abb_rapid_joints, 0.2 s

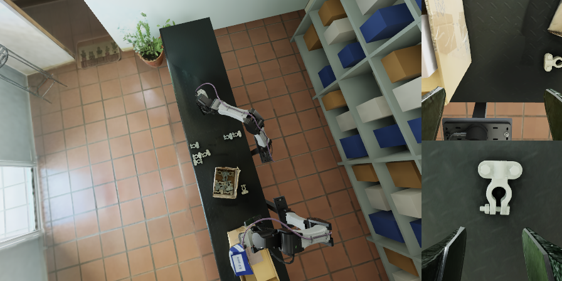R joints -46 121 97 -35 12 20, 333 -601 82, 20 -50 -84, -93 -37 0, 49. L joints -14 85 112 -86 -8 -11, 277 175 329, 52 1 -85, -1 -100 -1, 87. Camera 411 -145 1331, -4 -17 -98, -97 25 0
T_ROB_R: MoveAbsJ [-45.7,121.4,96.8,-35.3,12.0,19.5], vmax, fine, tool0;
T_ROB_R: g_MoveTo 48.8;
T_ROB_L: MoveAbsJ [-14.3,84.8,112.0,-86.4,-7.6,-11.2], vmax, fine, tool0;
T_ROB_L: g_MoveTo 87.0;

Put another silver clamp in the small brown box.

T_ROB_R: MoveAbsJ [-46.8,125.5,98.6,-31.6,12.9,19.3], vmax, fine, tool0;
T_ROB_R: g_MoveTo 49.9;
